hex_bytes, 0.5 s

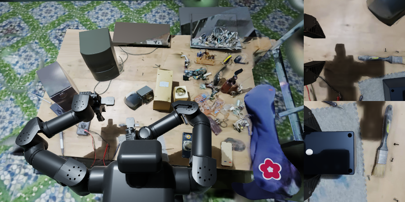R -104 1198 225, 1 100 0, 99 -1 13, 80. L -322 1107 402, 0 100 0, 1 0 -100, 48. Camera 1244, 0 91 41, 100 1 0

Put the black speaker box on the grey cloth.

7F67FC5C481880581C0008008008008008008008D0
